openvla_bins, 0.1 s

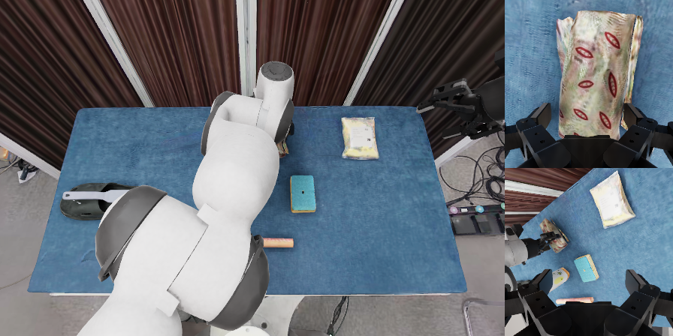R 391 -100 652, -47 20 86, 78 54 31, 85. L 52 -78 953, 0 41 91, 96 -24 11, 85. Camera 883, -1 -39 -92

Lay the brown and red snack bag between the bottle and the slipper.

128 128 128 128 128 128 254 128 128 128 128 128 128 255
